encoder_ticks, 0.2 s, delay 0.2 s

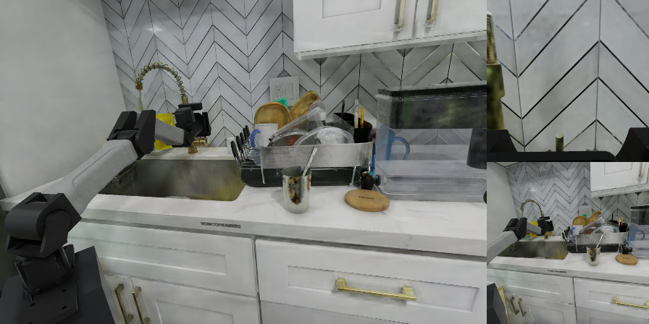R joints 41 165 139 33 0 0, 583 502 358, 75 65 13, 66 -75 0, 41. Camera 99 -477 543, 54 78 -32, 80 -59 -8
2511,3921,3631,2422,2045,2049,41

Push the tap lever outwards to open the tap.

2491,3927,3630,2418,2047,2051,40
